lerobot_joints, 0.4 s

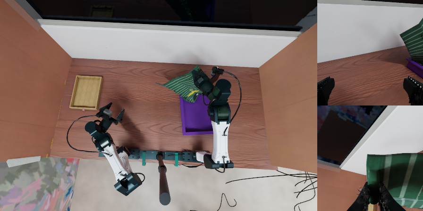R joints 5 88 108 -35 -25 54, 433 -145 480, 84 50 -23, 8 -53 -84, 11. L joints 37 48 34 -1 64 10, 278 280 300, 89 -44 -12, -44 -90 5, 81. Camera 73 19 1164, 26 1 -97, 4 -100 0
{"right_j1.pos": 5.5, "right_j2.pos": 88.4, "right_j3.pos": 108.1, "right_j4.pos": -34.6, "right_j5.pos": -25.3, "right_j6.pos": 53.7, "right_grip.pos": 12, "left_j1.pos": 37.3, "left_j2.pos": 47.7, "left_j3.pos": 33.9, "left_j4.pos": -1.4, "left_j5.pos": 64.3, "left_j6.pos": 9.8, "left_grip.pos": 84}

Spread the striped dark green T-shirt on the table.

{"right_j1.pos": 15.5, "right_j2.pos": 90.7, "right_j3.pos": 114.8, "right_j4.pos": -28.9, "right_j5.pos": -16.2, "right_j6.pos": 59.8, "right_grip.pos": 0, "left_j1.pos": 38.5, "left_j2.pos": 51.0, "left_j3.pos": 40.1, "left_j4.pos": -4.7, "left_j5.pos": 69.7, "left_j6.pos": 12.3, "left_grip.pos": 83}
